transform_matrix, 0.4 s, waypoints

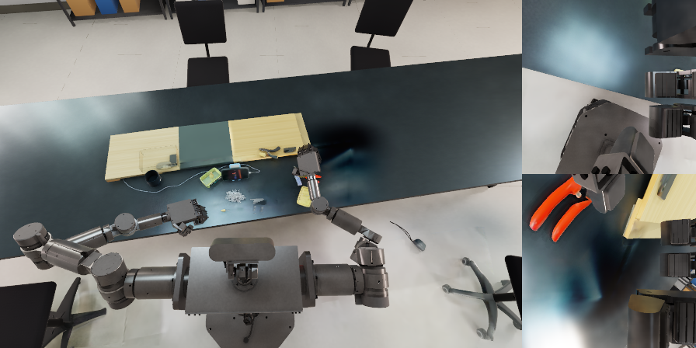R 612 -316 144, 40 -34 -85, -82 28 -50, 47, tips -59 -62 139, -70 -117 137, -46 -135 135, -5 -90 64. L 281 248 130, -29 4 -96, 74 -62 -25, 9, tips -57 97 113, -55 109 109, -30 132 119, -11 105 32. Camera -94 -28 1317, 47 -3 -88, -2 -100 2
right matrix: -0.408 -0.819 0.403 0.612 -0.897 0.279 -0.342 -0.316 0.168 -0.501 -0.849 0.144; gripper: 0.047; thumb: -0.059 -0.062 0.139; index: -0.070 -0.117 0.137; middle: -0.046 -0.135 0.135; ring: -0.005 -0.090 0.064
left matrix: 0.607 0.741 -0.287 0.281 0.780 -0.624 0.040 0.248 -0.150 -0.248 -0.957 0.130; gripper: 0.009; thumb: -0.057 0.097 0.113; index: -0.055 0.109 0.109; middle: -0.030 0.132 0.119; ring: -0.011 0.105 0.032

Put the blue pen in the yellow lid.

right matrix: -0.705 -0.681 0.200 0.616 -0.709 0.680 -0.187 -0.292 -0.009 -0.274 -0.962 0.119; gripper: 0.051; thumb: -0.059 -0.063 0.139; index: -0.070 -0.116 0.136; middle: -0.046 -0.134 0.135; ring: -0.006 -0.090 0.064
left matrix: 0.607 0.741 -0.287 0.281 0.781 -0.624 0.039 0.248 -0.150 -0.248 -0.957 0.130; gripper: 0.010; thumb: -0.057 0.097 0.112
